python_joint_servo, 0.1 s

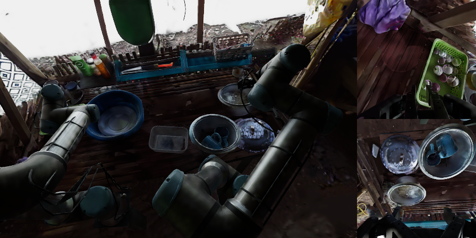R joints 46 -126 110 -94 -71 -42, 372 -365 414, 46 0 -89, -1 100 0, 88. L joints 95 -96 125 -129 -73 66, 419 558 161, 13 31 -94, 84 47 27, 24. Camera -175 -25 1037, 55 -2 -83, -6 -100 -2
right.servo_j([0.800, -2.198, 1.914, -1.636, -1.244, -0.728])
right.gripper.move(0.088)
left.servo_j([1.666, -1.671, 2.177, -2.243, -1.268, 1.152])
left.gripper.move(0.024)

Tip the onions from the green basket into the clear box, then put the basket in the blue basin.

left.servo_j([1.649, -1.467, 2.360, -2.753, -1.041, 1.458])
